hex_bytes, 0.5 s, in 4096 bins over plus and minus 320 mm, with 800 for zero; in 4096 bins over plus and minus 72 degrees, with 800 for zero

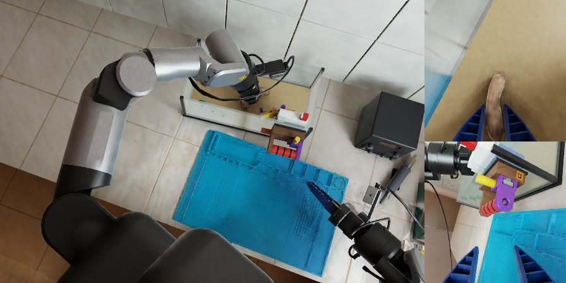R 261 940 140, -62 24 75, 46 88 11, 38. L 132 1020 445, 36 93 10, 27 0 -96, 19. Camera 1055, 0 96 27, 100 0 0

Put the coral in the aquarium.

800800800800800800A067FF7F4808804800805FFF
